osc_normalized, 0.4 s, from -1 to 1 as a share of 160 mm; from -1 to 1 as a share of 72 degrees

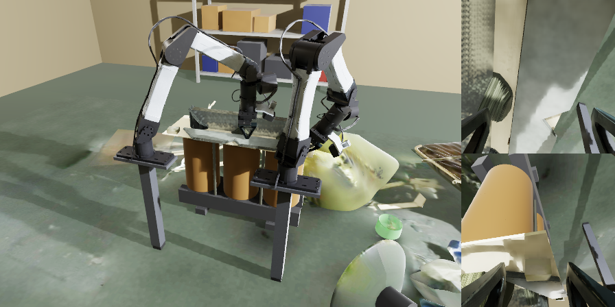R 226 -290 447, 9 47 -88, -97 24 3, 58. L 247 -57 483, 18 3 -98, -96 -23 -18, 97. Camera -820 -340 986, 83 28 -49, 32 -95 0

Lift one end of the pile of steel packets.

[0.002, 0.001, -0.001, 0.000, 0.000, 0.000, -0.21, 0.013, -0.094, -0.039, 0.016, 0.007, -0.056, -1.00]
